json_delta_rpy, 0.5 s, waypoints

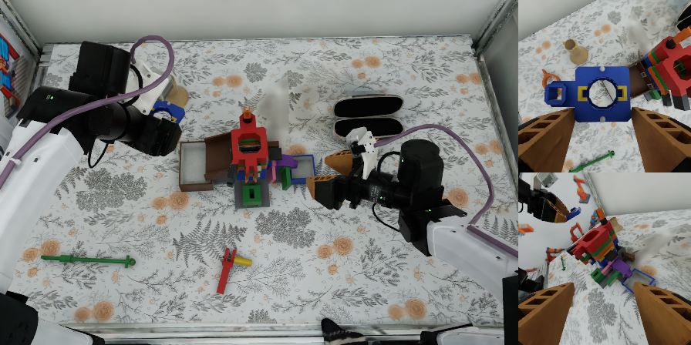R 327 -118 140, 43 84 -32, 72 -54 -44, 75. L 390 193 207, 44 -18 -88, -45 -89 -4, 68. Camera 5 -2 845, 42 0 -91, -1 -100 -1

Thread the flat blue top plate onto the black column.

{"right": {"position": {"x": -0.2, "y": 0.1, "z": 0.2}, "rotation": {"roll": -0.3, "pitch": -0.1, "yaw": -0.3}, "grip": 0.80}, "left": {"position": {"x": -0.8, "y": -70.0, "z": 20.0}, "rotation": {"roll": -2.5, "pitch": -0.1, "yaw": -28.9}, "grip": 0.60}}
